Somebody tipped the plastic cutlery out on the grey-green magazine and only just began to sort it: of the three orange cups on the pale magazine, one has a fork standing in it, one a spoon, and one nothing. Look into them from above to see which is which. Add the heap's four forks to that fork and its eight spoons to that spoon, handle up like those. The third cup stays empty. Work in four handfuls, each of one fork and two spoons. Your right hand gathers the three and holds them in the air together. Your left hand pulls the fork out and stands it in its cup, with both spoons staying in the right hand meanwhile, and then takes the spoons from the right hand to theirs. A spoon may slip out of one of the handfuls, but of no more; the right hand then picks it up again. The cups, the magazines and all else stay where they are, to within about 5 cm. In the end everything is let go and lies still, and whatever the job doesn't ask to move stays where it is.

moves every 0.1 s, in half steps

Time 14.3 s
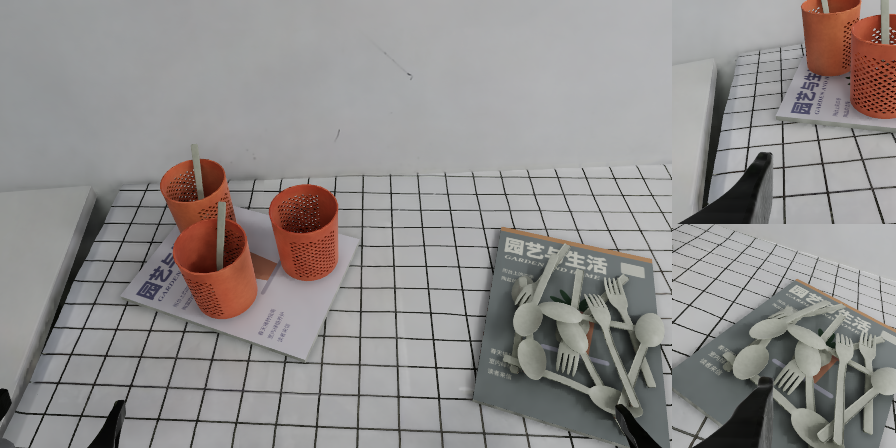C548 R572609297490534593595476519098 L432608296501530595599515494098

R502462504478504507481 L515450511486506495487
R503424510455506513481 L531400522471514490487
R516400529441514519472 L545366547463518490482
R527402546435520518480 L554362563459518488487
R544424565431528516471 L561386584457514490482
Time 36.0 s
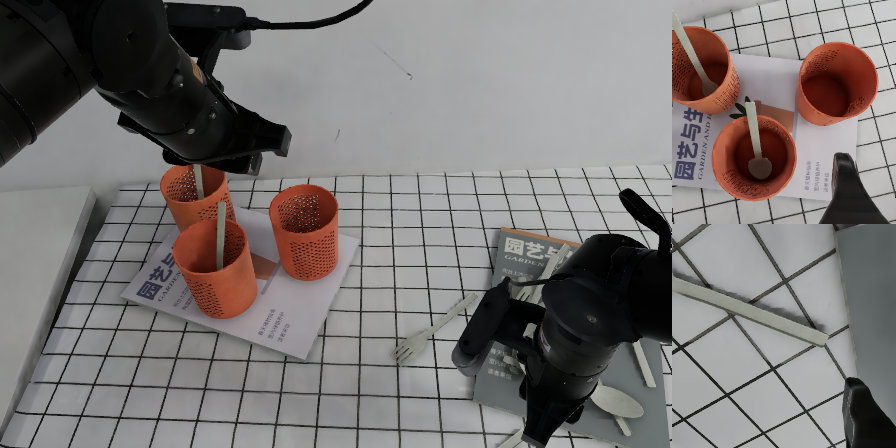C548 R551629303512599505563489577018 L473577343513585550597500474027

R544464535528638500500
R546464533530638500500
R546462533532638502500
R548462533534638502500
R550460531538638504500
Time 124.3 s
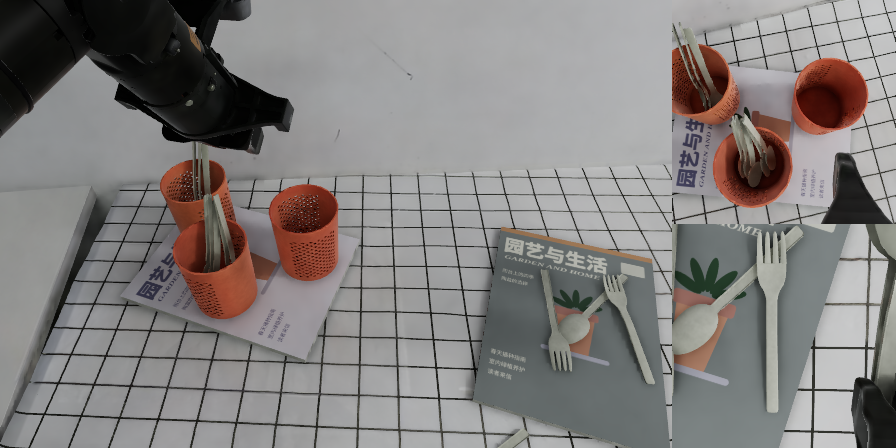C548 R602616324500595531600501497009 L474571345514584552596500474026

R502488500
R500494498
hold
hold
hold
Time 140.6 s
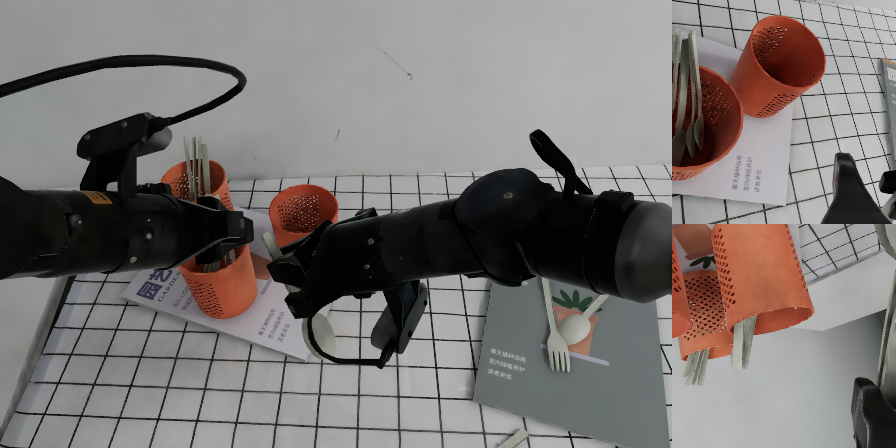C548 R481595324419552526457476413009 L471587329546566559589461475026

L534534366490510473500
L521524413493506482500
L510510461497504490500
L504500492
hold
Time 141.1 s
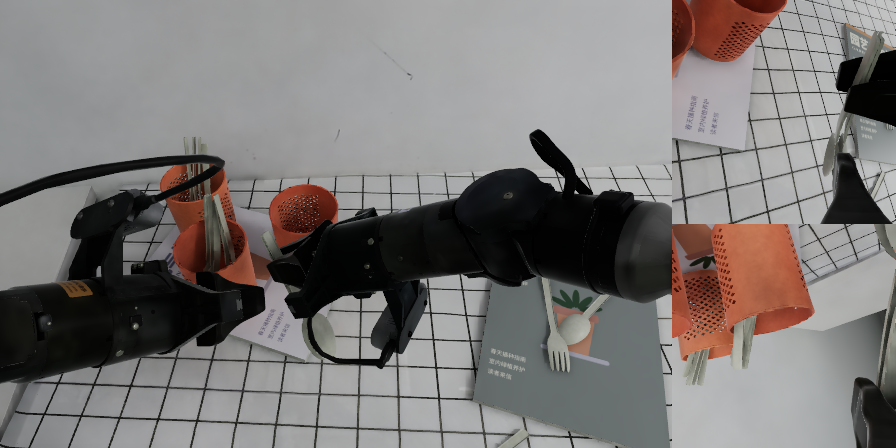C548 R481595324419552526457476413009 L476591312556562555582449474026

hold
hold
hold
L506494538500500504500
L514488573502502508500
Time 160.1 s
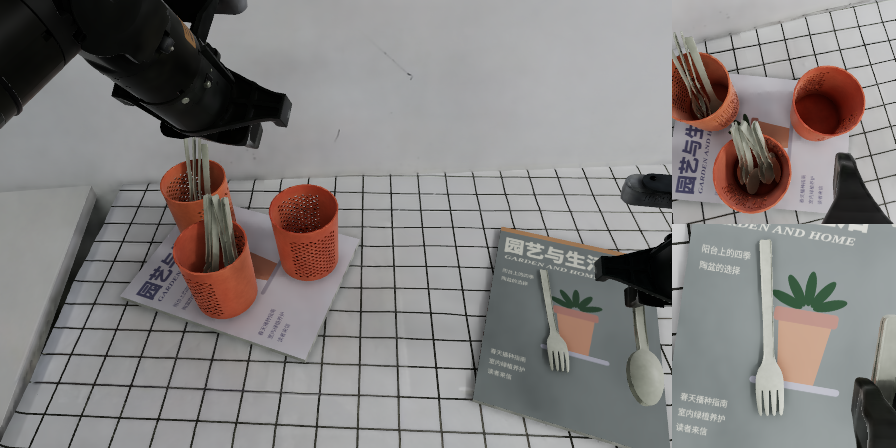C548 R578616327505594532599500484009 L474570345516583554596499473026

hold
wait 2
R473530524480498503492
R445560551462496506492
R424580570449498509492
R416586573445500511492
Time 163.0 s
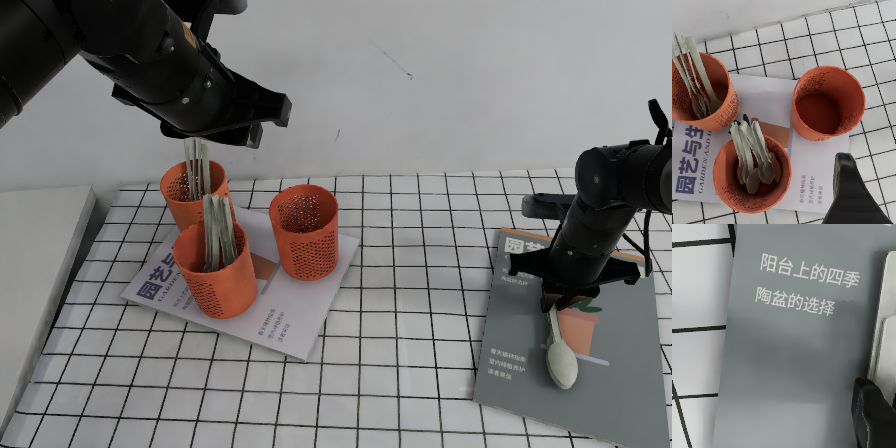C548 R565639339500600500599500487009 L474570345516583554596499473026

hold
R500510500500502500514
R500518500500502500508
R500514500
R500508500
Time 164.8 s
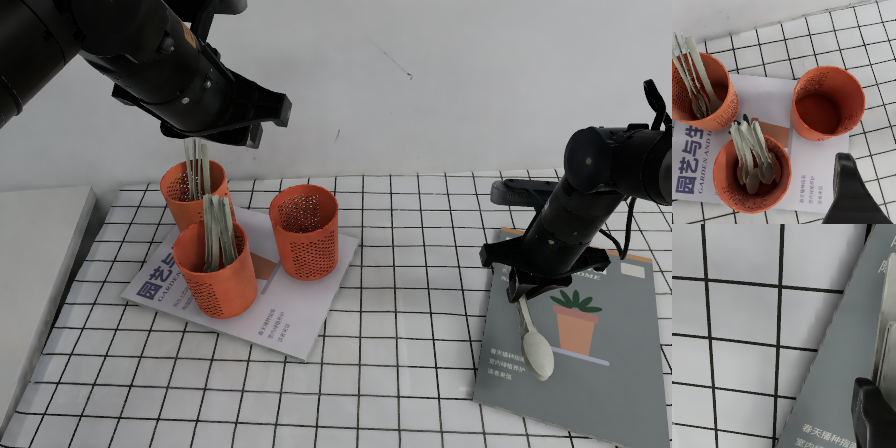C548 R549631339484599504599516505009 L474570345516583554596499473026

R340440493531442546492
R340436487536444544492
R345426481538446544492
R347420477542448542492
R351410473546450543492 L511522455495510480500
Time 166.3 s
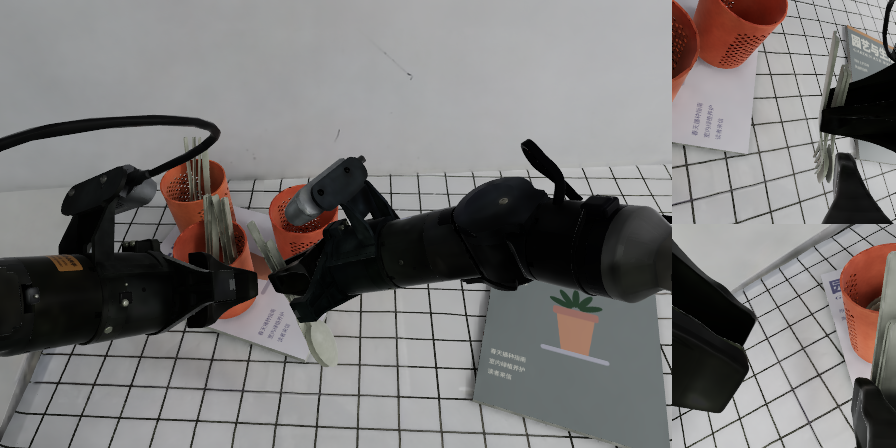C548 R481598324420554526545526586009 L474587314555564554583451474026

R496472494504496504492
R496476496504496504492
R496484498
R496488498
R496492498
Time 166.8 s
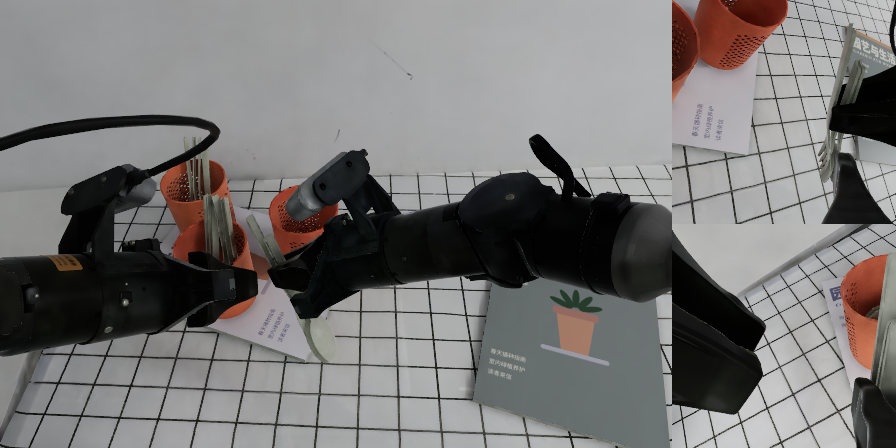C548 R481596324419552527544525586009 L474587314555564554583451474026

R496492498
R498496498
hold
hold
hold
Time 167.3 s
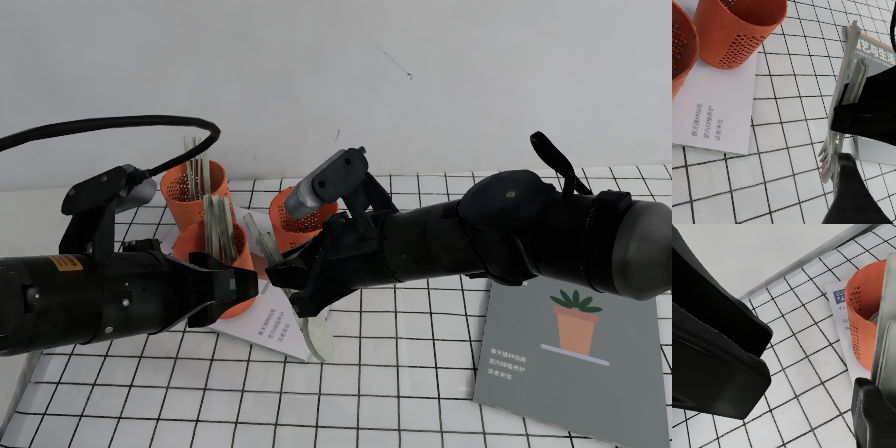C548 R481595323418552526543525587009 L475587314555564554583451473026

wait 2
L495490544
L493480588502502502500
L493476592
L496486572
L504496542
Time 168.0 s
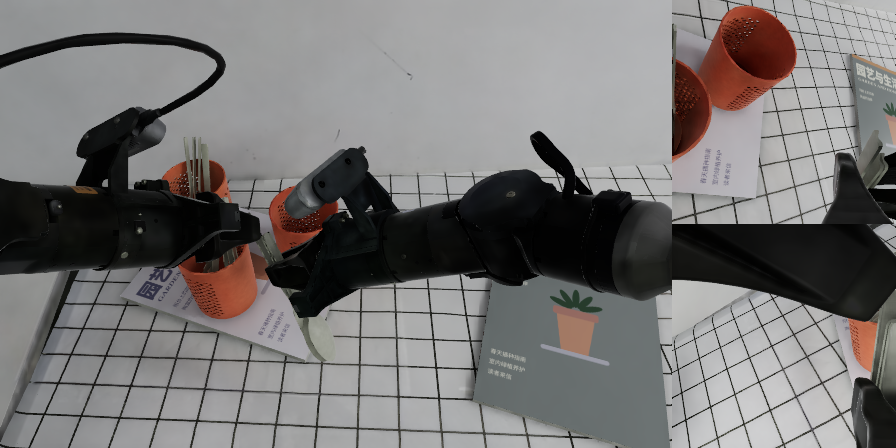C548 R481595324418552526543525587009 L474584328555563555583451474026

L508502527
L507504516
L505502514
L503500510
L502498506
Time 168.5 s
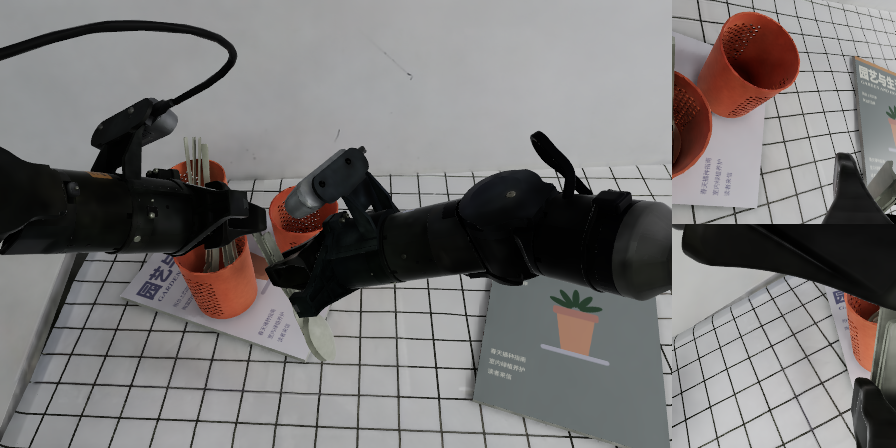C548 R481595324418552526543525587009 L475585331555564554583451474026

L500496504502502502474
L500496504502502502474
L500496504502502502488
L496500506
L496500504
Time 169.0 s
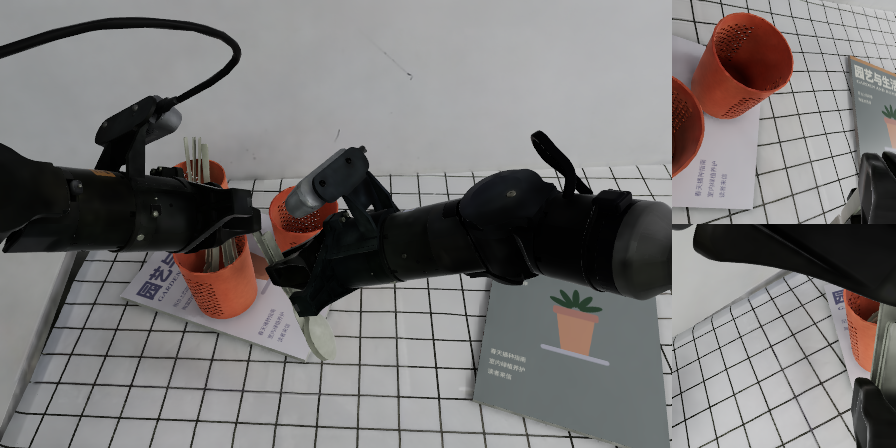C548 R481595324419552526544525586009 L476585331556564553583451473001

L496500504
L496500504
L496500502
L496500502
L496500502
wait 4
L498500502504500506500
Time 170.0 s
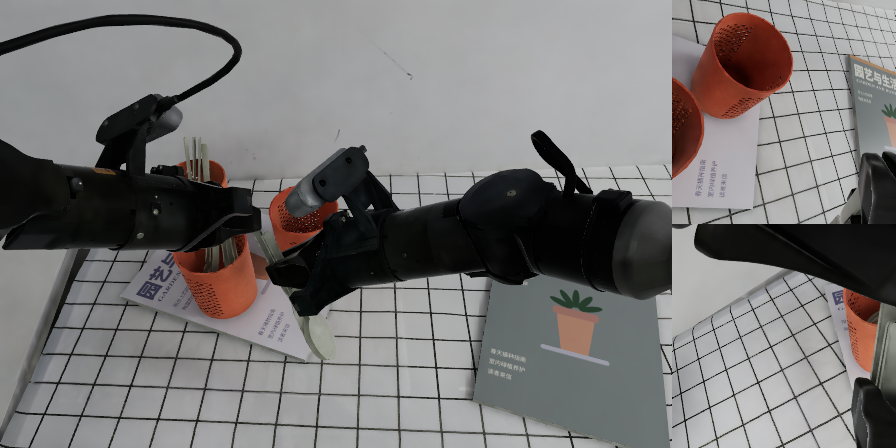C548 R481595324418552526544525587009 L476585331556564553583451472001

L496500502505502512500
L496498504509504519500
L494500504511504521500
L490500507513504521500
L488500507511502521500
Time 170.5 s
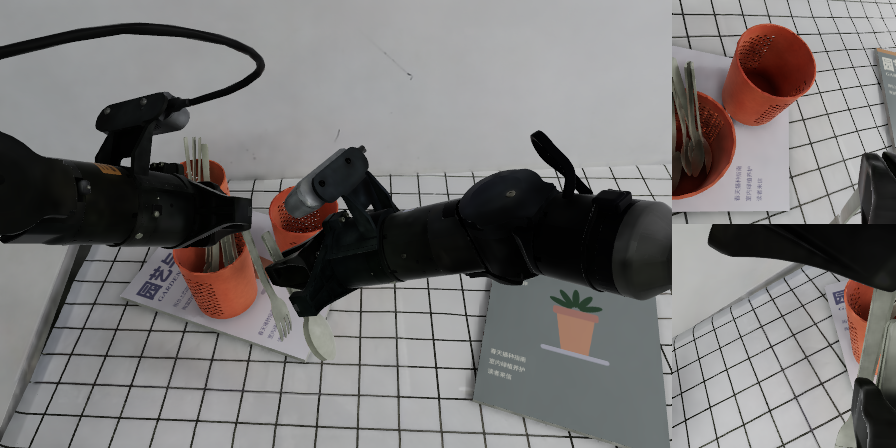C548 R481595324418552526543525587009 L473585333547568556588467466001

L490496505504502506500
L486498507
L489448517502492500500
L497398524504486508500
L496378540505480512500
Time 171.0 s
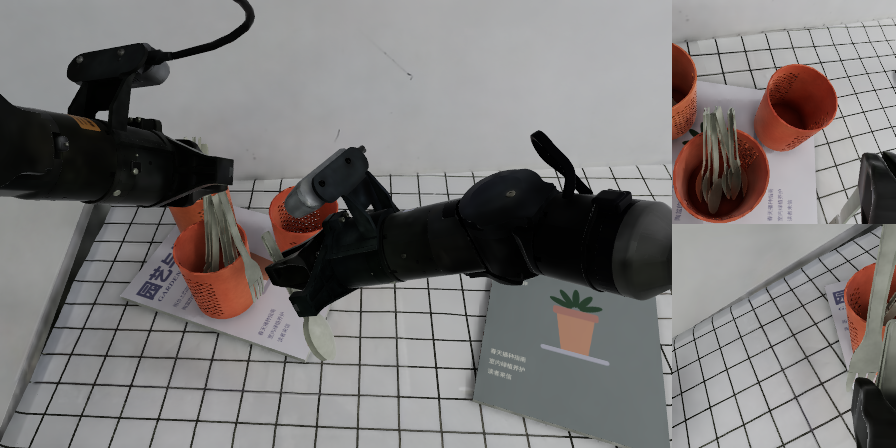C548 R481595324418552526543525587009 L468574339539567563592477468001

L487392549505478516500
L476440573503480514500
L469478592501482512500
L464500606499484512500
L459506614499486512500
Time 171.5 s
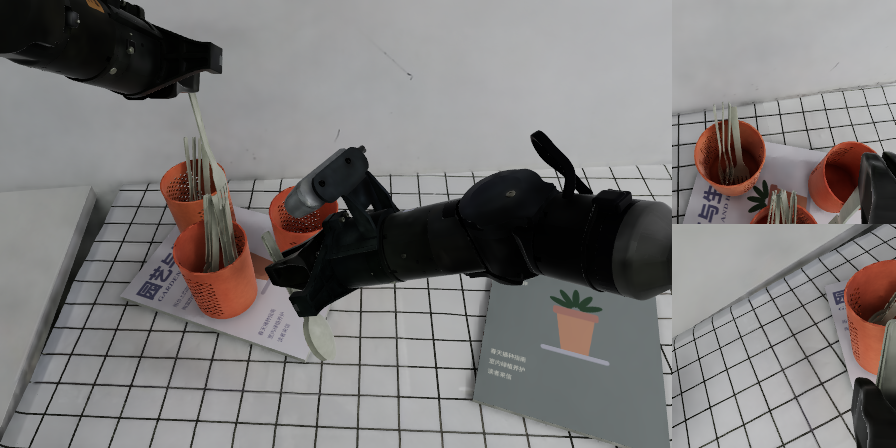C548 R481595324418552526543525587009 L460562360521567572598491480001

L457504616503486512500
L457504618505486512499
L466514604502490508500
L473524591498492506499
L486542567492496502499
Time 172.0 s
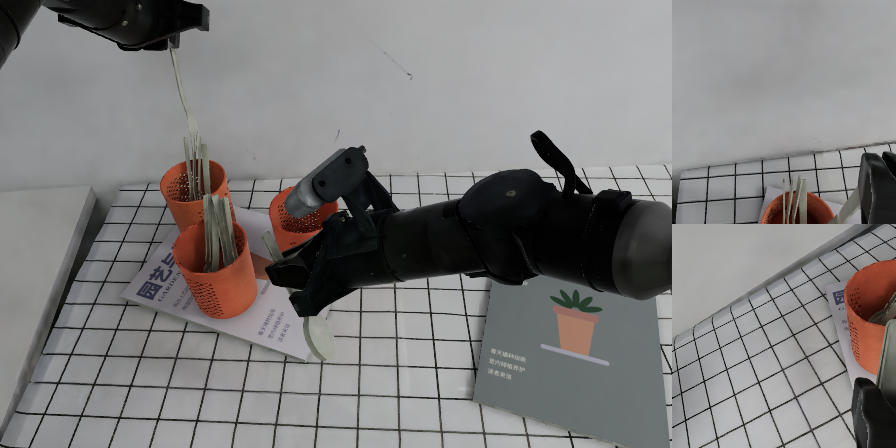C548 R481595324418552526543525587009 L450565383508565575599501488001

L495554550486498499499
L507568524484500497499
L518574505484502495499
L523586487488502495499
L525594481494502494499
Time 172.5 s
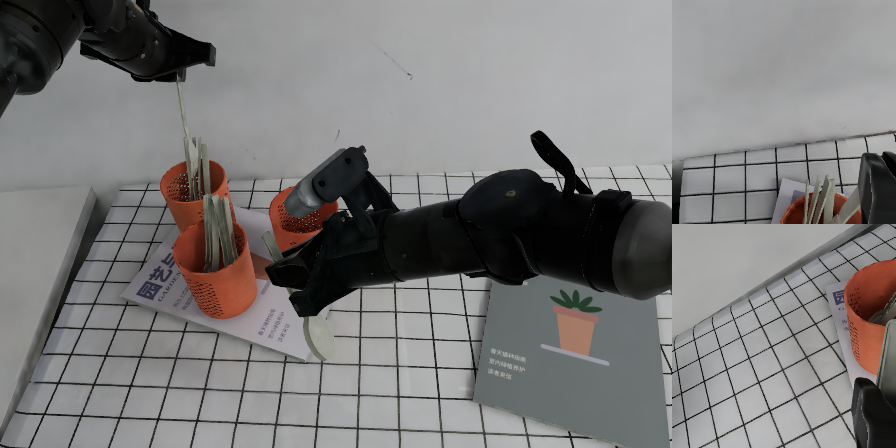C548 R481595324418552526543525587009 L446582389505573569599503489001

L527596478498502492499
L527584476502500492499
L527566478506500492499
L527554480506500492499
L527536484504500492499
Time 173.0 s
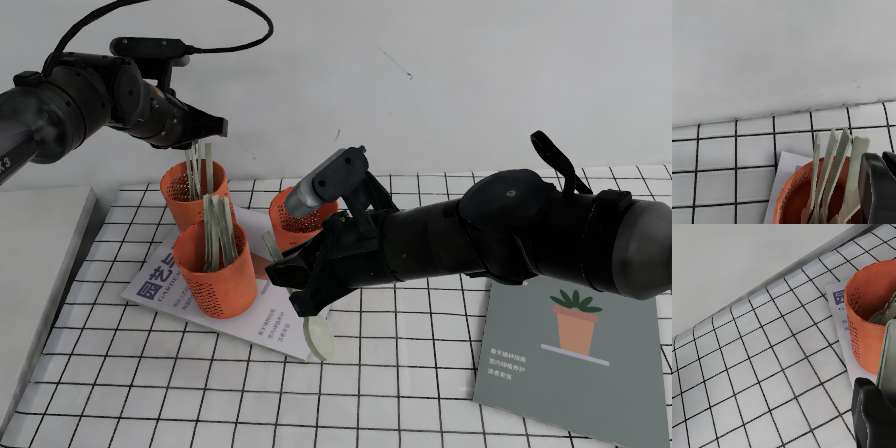C548 R481595324418552526543525587009 L446601385505573568599504489001

L527524488504500492499
L527506490502500492499
L527496492502500492499
L527490492502498492499
L525490491502498492499
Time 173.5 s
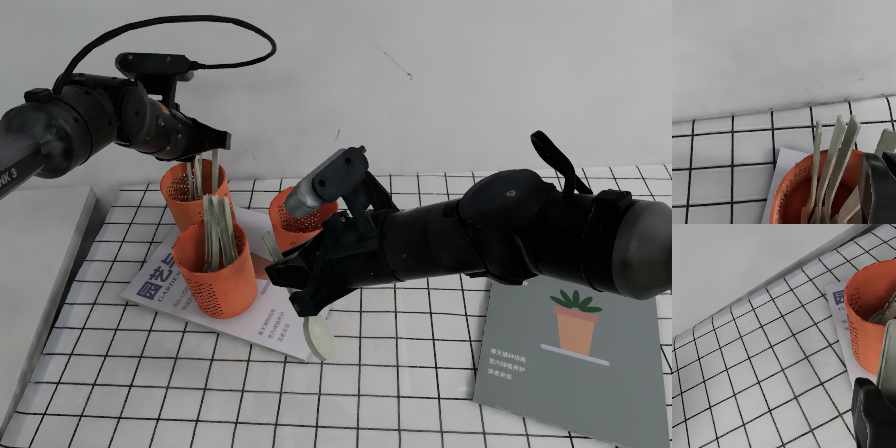C548 R481595324418552526543525587009 L446604385505573569599504489001

L525490491501500490499
L525490491500500492499
L520492493500500494499
L514496495
L506500496
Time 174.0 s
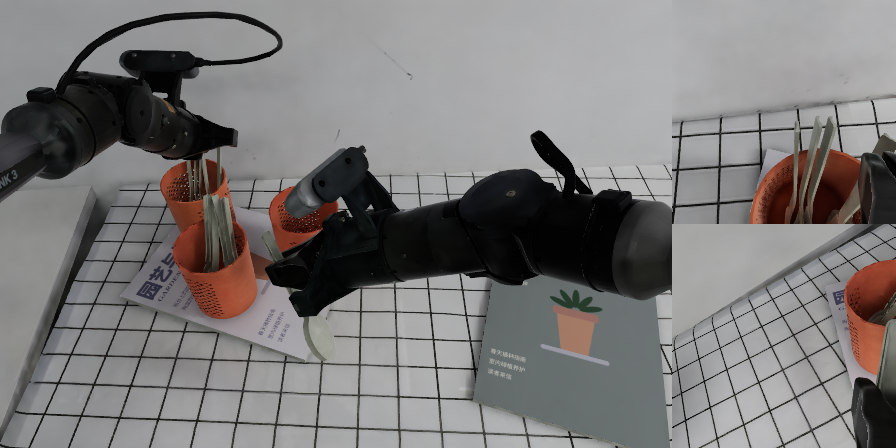C548 R481595324418552526543525587009 L449603384507572569599502489001

hold
hold
L500502500500500498526
L500502500500500498526
L500500500500500500517
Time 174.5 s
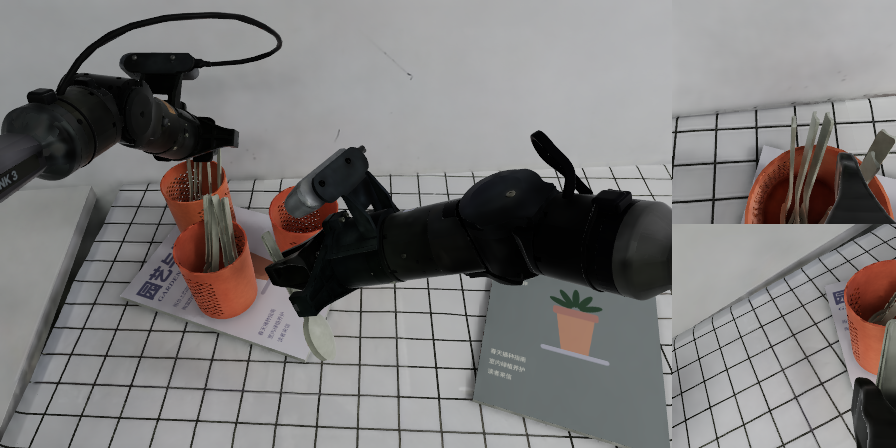C548 R481595324418552526543525587009 L450603383507572569599500489024

hold
hold
hold
hold
L498460496
L498420492
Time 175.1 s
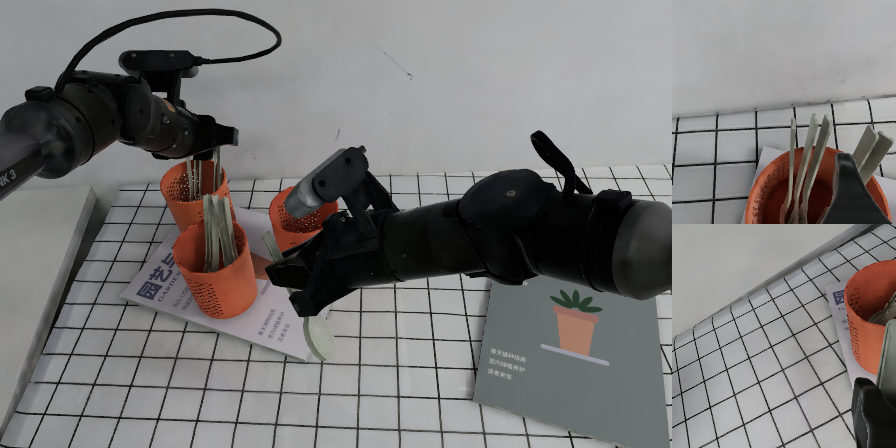C548 R481595324418552526543525587009 L450601383507572569599500489026

L516406465498504494500
L532414438497506488500
L558448399493512480500
L575476374489516475500
L578498356486518471500
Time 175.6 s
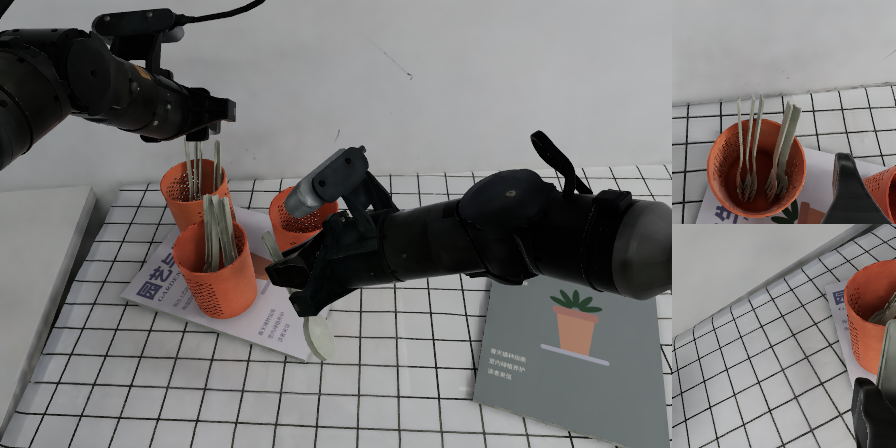C548 R481595324418552526543525587009 L458585367519570568598489484026

L575504352486518469500
L567510350488516469500
L563512347488514469500
L555518349490514467500
L549522351490512467500
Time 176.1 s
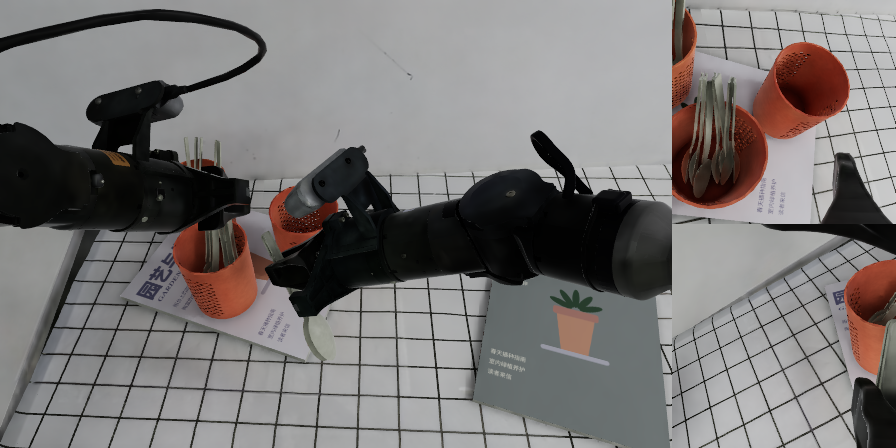C548 R481595324418552526543525587009 L470586335541569560591466476026

L541530350490512467500
L535536350488510467500
L522526403491508477500
L513514455495504488500
L507504490
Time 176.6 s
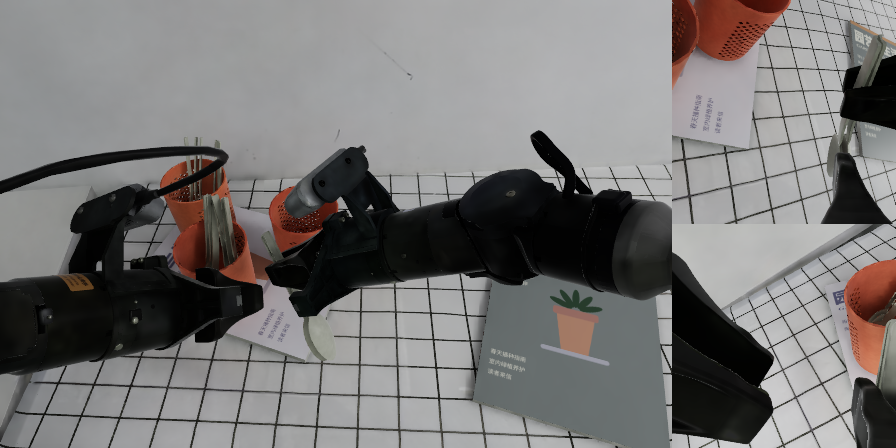C548 R481595324418552526543525587009 L475590313555564554583451474026

L504502498
L502504498
L502504498
L502504498
hold
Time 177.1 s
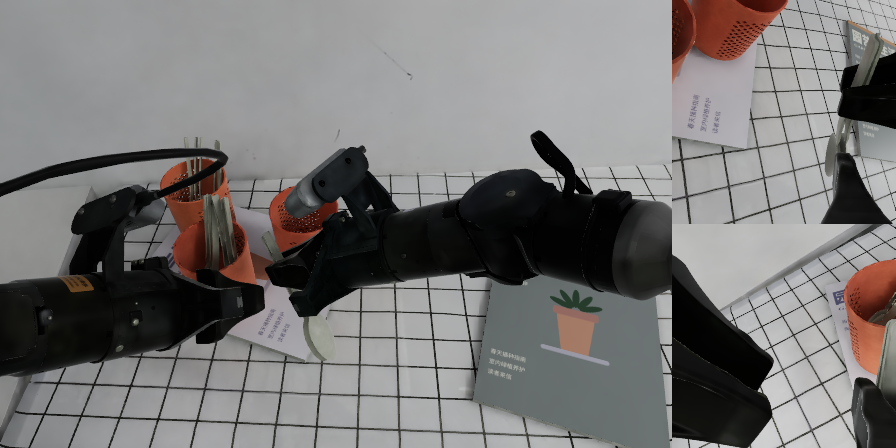C548 R481595324418552526543525587009 L475591313555564554583450474026

hold
L508494537502502504500
L514488573504502508500
L516484579504502506500
L512490569
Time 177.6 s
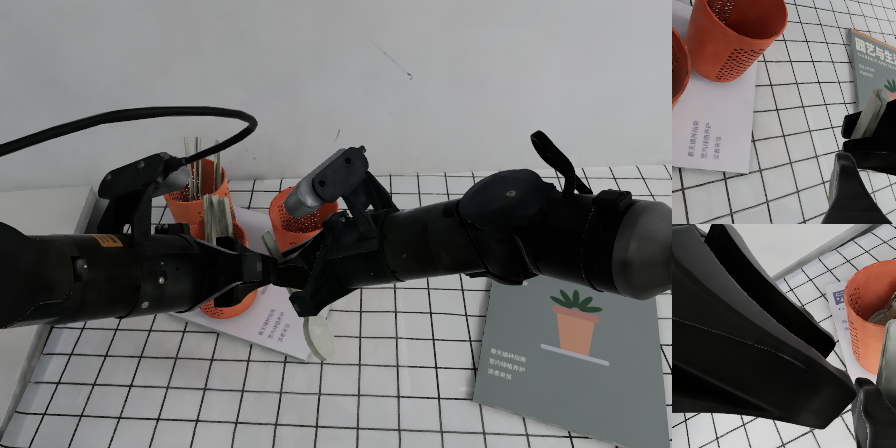C548 R481595324418552526543525587009 L478590321555565553584453472026

L507494546
L508498535
L507500526
L505500522
L503498516
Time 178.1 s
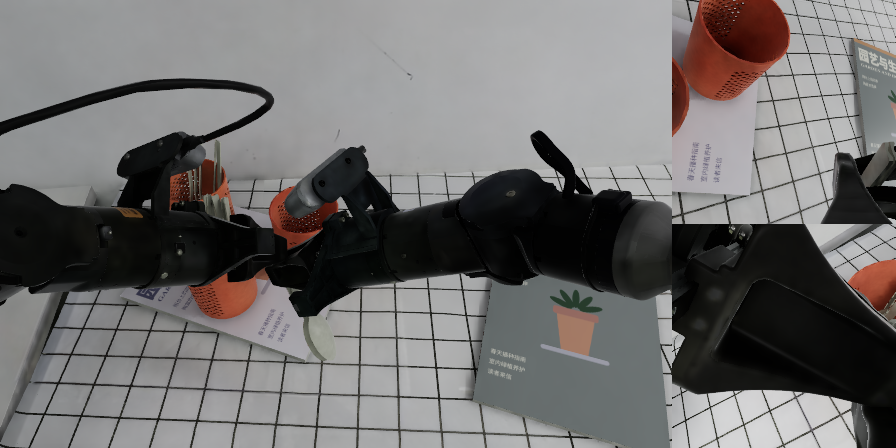C548 R481595324418552526543525587009 L480590326554565553584453472026

L501498512
L499496510502498500473
L500496508502498500473
L500496508502498500488
L495500510
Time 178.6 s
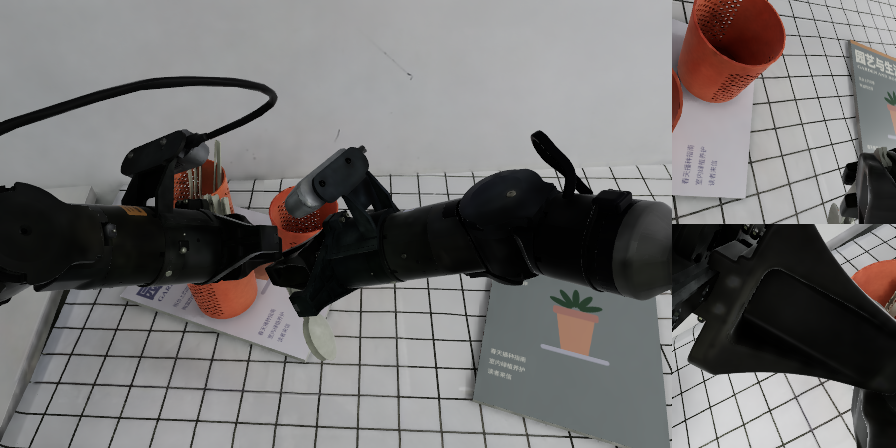C548 R481595324418552526544525587009 L481590327555565553583452472003

L496500508
L496500508
L496500508
L496500506
L496500506
L496500506
L496498506
L496500504
L496500504
L496500504
L496500504
L496500504
L498500504
L498500504
L498498502
L498500502
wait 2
R500500500500500500519
R500500500500500500519
R500500500500500500513
L513504483492506498498
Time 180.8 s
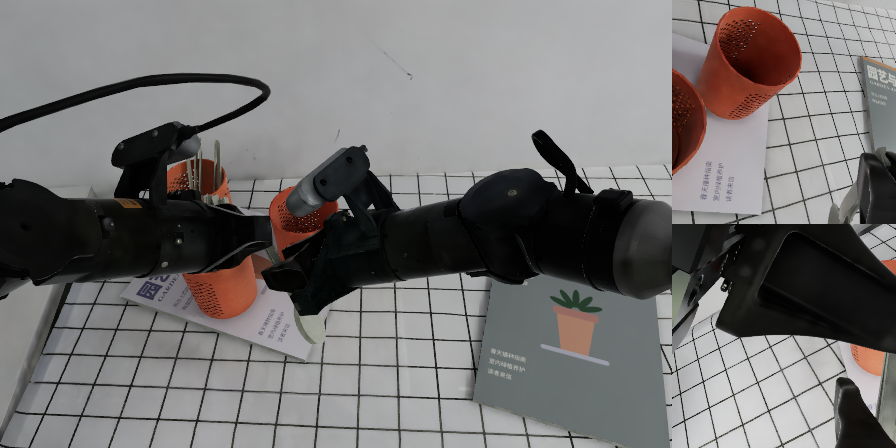C548 R481595324419552526544525586026 L478589330552564557585455473002

L517504481492506498498
L515504481492506498498
R522488495 L494508492492504498498
R545474489 L476512501494504498498
R586466495494506494500 L469468522502502508498
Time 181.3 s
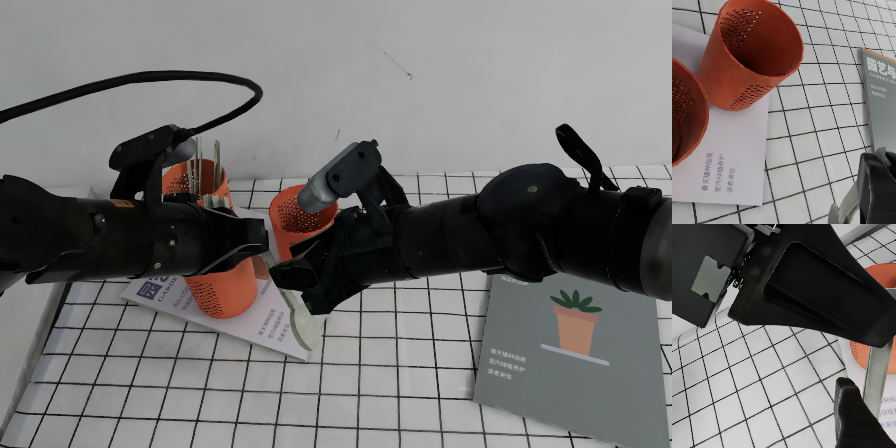C548 R485592323418551526543525587026 L476590330553565555585455472002

R620466507489512487500 L468424538505500516498
R643478516483520477500 L469394548507496522498
R653492517482524471500 L463388550507494526498
R656504511480532469500 L459414556506492530498
R658508509480536467500 L454436561508490535498
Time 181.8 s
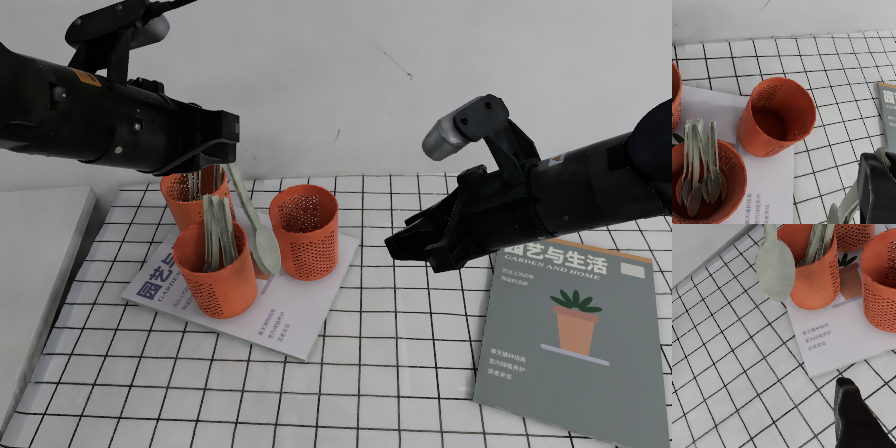C548 R514586325431566531559525576026 L470569341541568560591472470002

R658510505480542467500 L450464571510490539498
R660512501480546465500 L449482579510490541498
R659510495482550467500 L452500577510490537498
R659506491482554467500 L454510571508492533498
R659502487486558469500 L461522556505496520498
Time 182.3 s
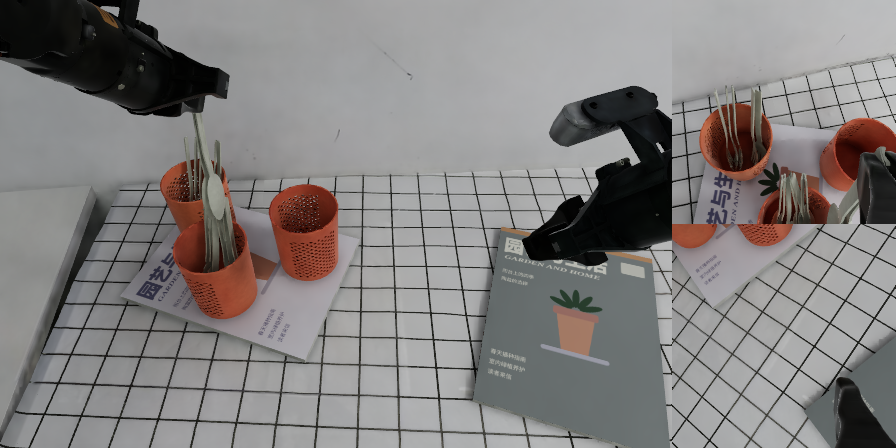C548 R547587323461584539585517550026 L461568357520572566597497474002

R659498481486560469500 L463528544504498508498
R656490473490564469496 L473542524
R654488467492566469500 L484556507
R605488480497546480500 L490578493
R554492493499524490500 L491584485
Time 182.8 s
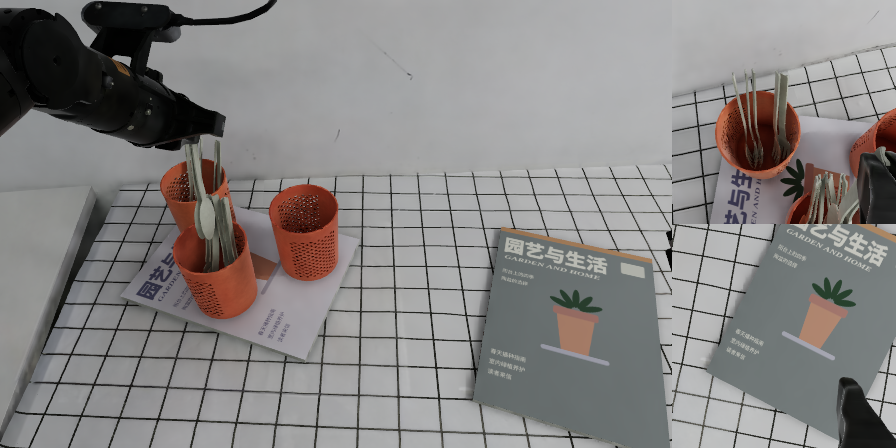C548 R574586317494591541599501513023 L456582359517574565597500474002

R518494503500508496500 L491580485508500498498
R508494506 L491578487508498498498
R506494508 L491566489508498498498
R506496508 L490556491508498498498
R506496506 L492536494508500496498
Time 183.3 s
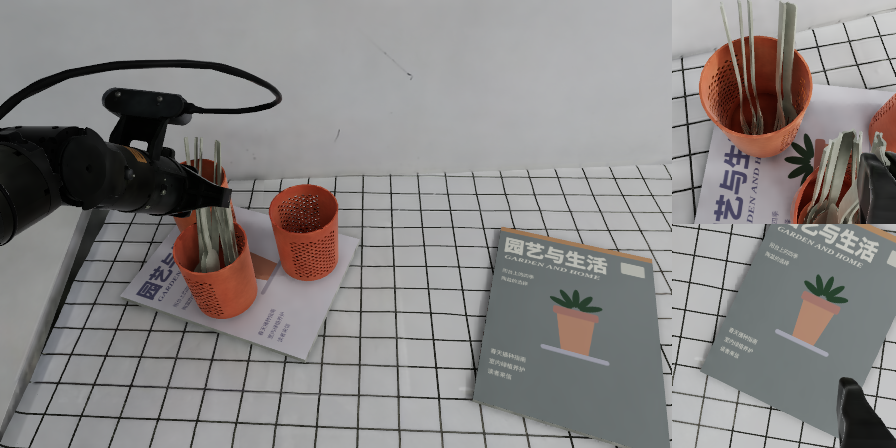C548 R575586317495591541599500511023 L455600356517574565597500474002

R504498506 L494524498508500496498
R502498504 L496506500506498498498
L498496502
L498492502
L498492502
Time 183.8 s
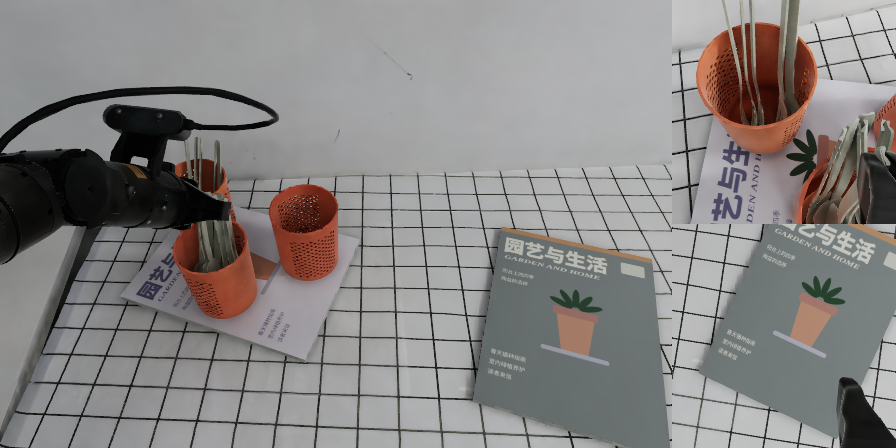C548 R576585317496591541599500510023 L454603355517573566597500475002

L498492502
L498492502
L498492502
L498494500
L500496500
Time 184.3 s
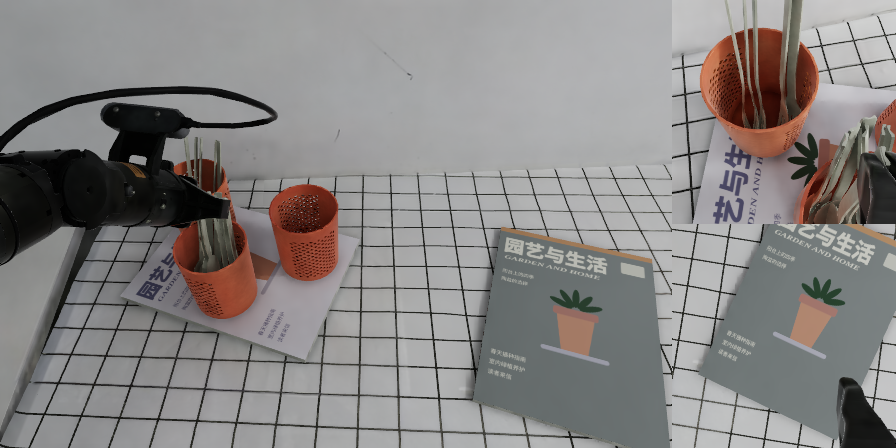C548 R576585318496591542599500510023 L454602355517572567597500475002

hold
hold
hold
L500500500500500500525
L500500500500502500525
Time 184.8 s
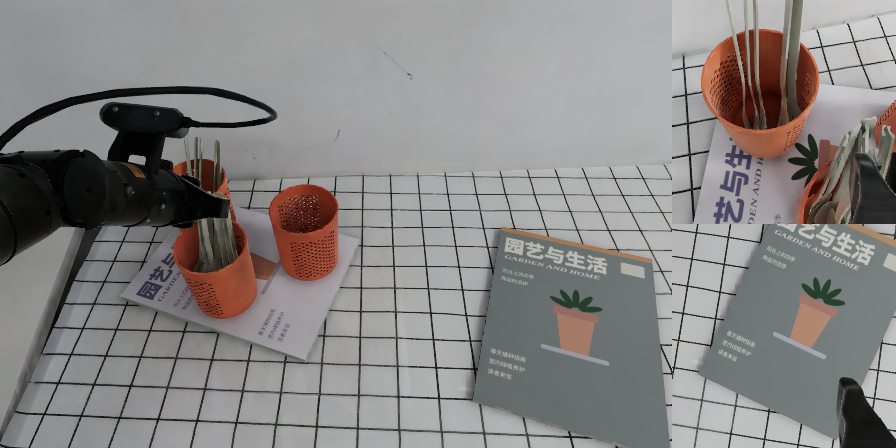C548 R576585318496591542599500510023 L454602355517572567597500475017

L500500500500502500516
hold
hold
hold
hold
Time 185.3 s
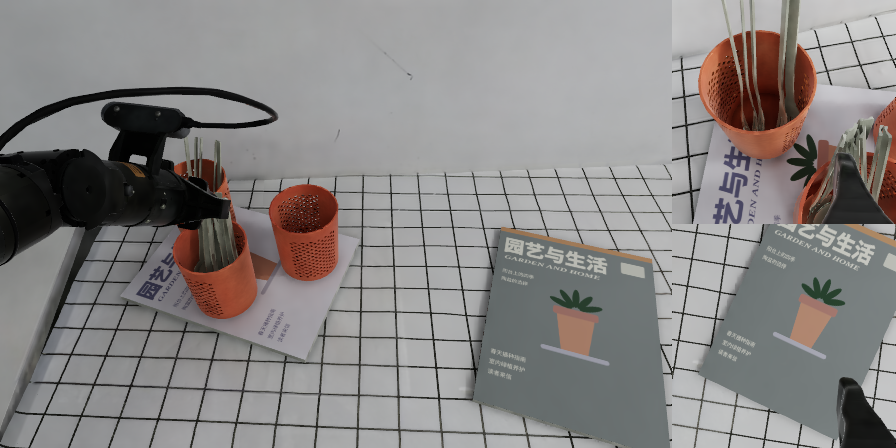C548 R576585318496591542599500510023 L454602355518572567597500474026

L498466494
L497430490
L513408487496502500500
L525404483492502502500
L556414473480504505500
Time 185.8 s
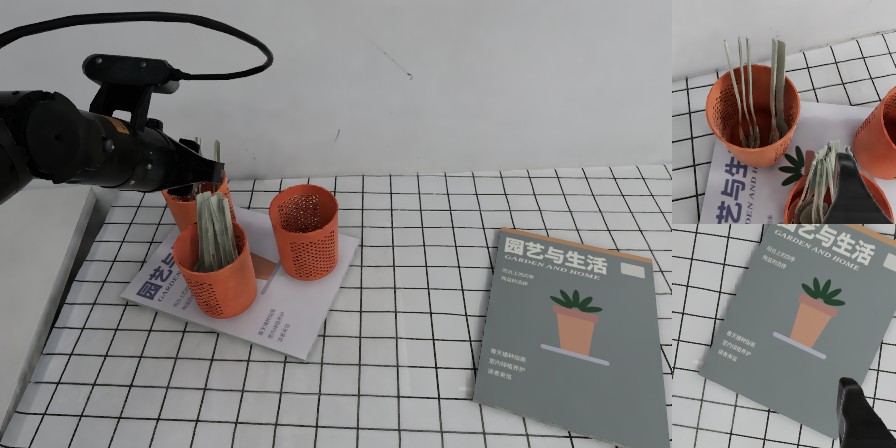C548 R576585318496591542599500510023 L457587354519572567596499473026

L584424463470506506500
L591426447463500510500
L584430437461492514500
L547460453471490512500
L516488473483492509500
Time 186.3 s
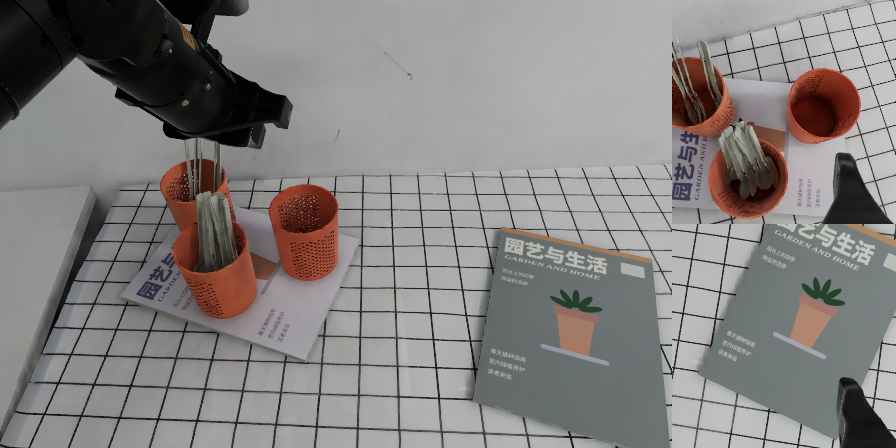C548 R576585318496591542599500510023 L474570345517582554596498472026

L498506492488494507500
L494510500492496508500
L494508504494496506500
L496506504494496506500
L496504502494498506500
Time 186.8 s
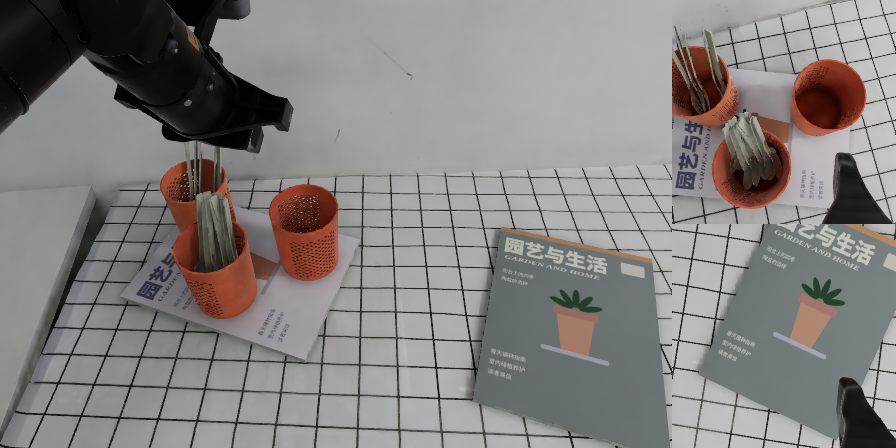C548 R576585318496591542599500510023 L474571345515584552596500473026

L498502500496498504500
hold
hold
hold
hold
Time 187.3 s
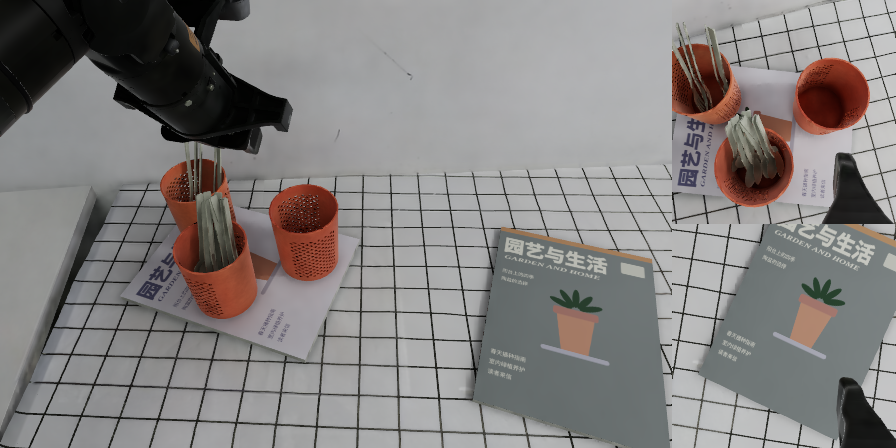C548 R576585318496591542599500510023 L473571345514584552596500474026

hold
hold
hold
hold
hold
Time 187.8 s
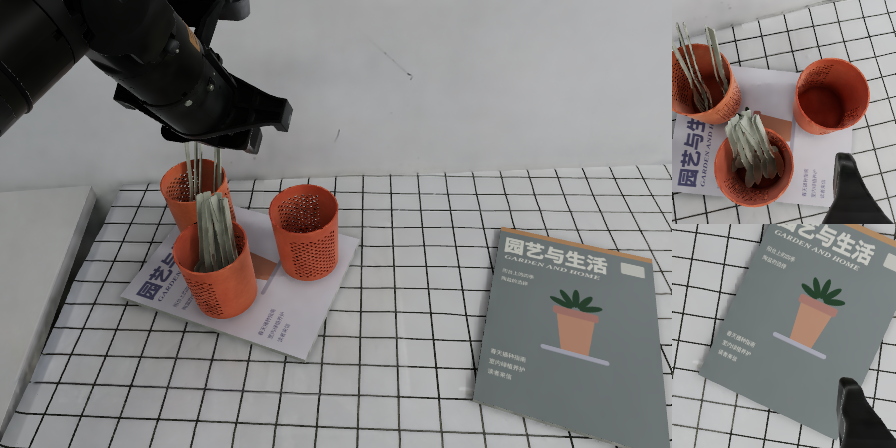C548 R576585318496591542599500510023 L473571345514584552596500474026

hold
hold
hold
hold
hold
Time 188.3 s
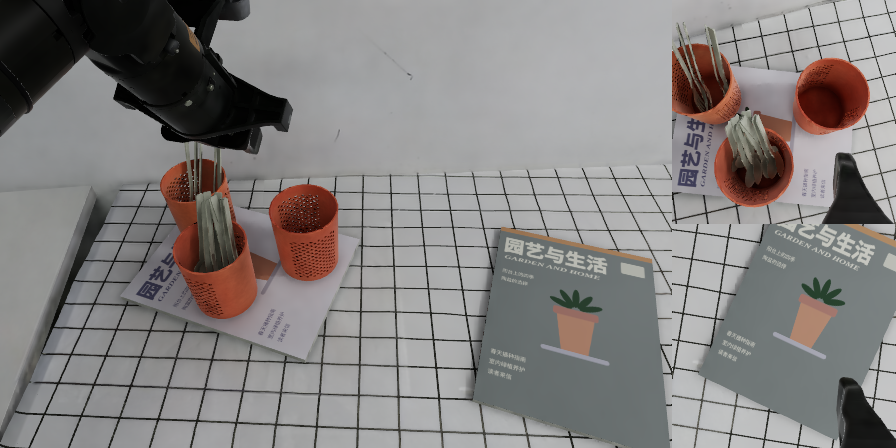C548 R576585318496591542599500510023 L473571345514584552596500474026

done
